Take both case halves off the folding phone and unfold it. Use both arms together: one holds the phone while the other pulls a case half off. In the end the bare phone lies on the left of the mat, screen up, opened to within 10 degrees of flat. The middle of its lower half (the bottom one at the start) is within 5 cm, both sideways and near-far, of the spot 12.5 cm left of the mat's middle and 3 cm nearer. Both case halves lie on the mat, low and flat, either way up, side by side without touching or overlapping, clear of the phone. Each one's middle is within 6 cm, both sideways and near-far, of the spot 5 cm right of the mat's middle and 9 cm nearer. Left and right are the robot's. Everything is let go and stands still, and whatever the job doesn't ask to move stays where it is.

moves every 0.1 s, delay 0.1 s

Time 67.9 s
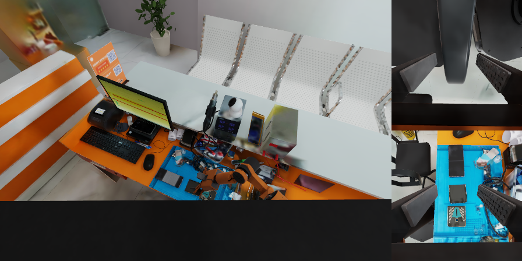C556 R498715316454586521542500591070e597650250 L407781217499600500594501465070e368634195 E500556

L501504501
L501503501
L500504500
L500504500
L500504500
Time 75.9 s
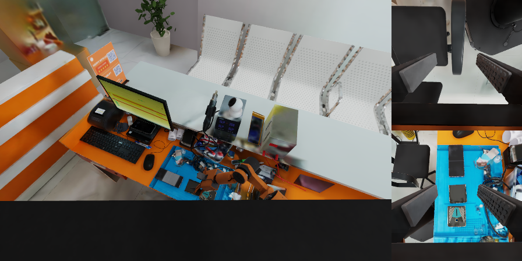C556 R498715316454586521542500591070e597650250 L410750219499600501590501457071e355622189 E500556

hold
hold
hold
hold
hold
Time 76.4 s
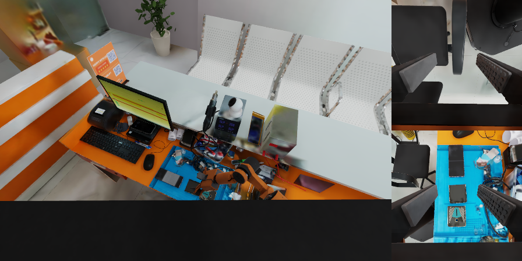C556 R498715316454586521542500591070e597650250 L410750219499600501590501457071e355622189 E500556

hold
hold
hold
hold
hold
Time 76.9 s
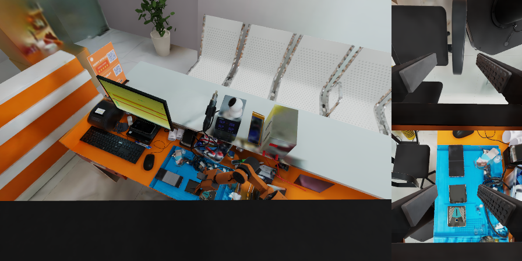C556 R498715316454586521542500591070e597650250 L410750219499600501590501457071e355622189 E500556

hold
hold
hold
hold
hold
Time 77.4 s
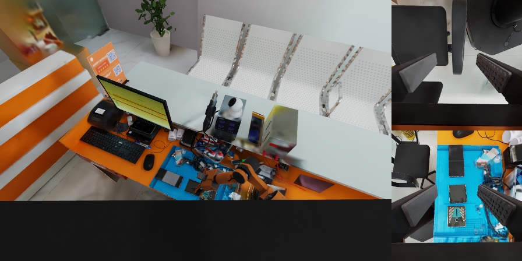C556 R498715316454586521542500591070e597650250 L410750219499600501590501457071e355622189 E500556

done
